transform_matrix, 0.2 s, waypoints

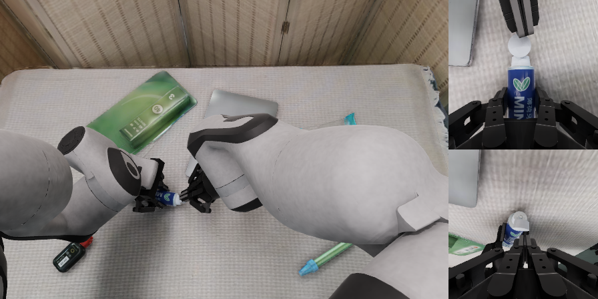R 371 87 83, -9 70 -71, -99 -14 0, 1. L 383 165 26, -6 -33 -94, -98 17 1, 35. Camera 152 -39 863, 41 4 -91, 2 -100 -3
right matrix: 0.100 -0.990 -0.095 0.371 -0.704 -0.138 0.697 0.087 -0.703 -0.003 -0.711 0.083; gripper: 0.001
left matrix: -0.162 -0.985 -0.065 0.383 -0.927 0.174 -0.332 0.165 0.338 0.006 -0.941 0.026; gripper: 0.035

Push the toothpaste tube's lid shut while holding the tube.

right matrix: 0.101 -0.991 -0.092 0.369 -0.707 -0.137 0.694 0.079 -0.700 -0.005 -0.714 0.051; gripper: 0.000
left matrix: -0.162 -0.985 -0.060 0.383 -0.928 0.173 -0.331 0.165 0.336 0.002 -0.942 0.028; gripper: 0.000
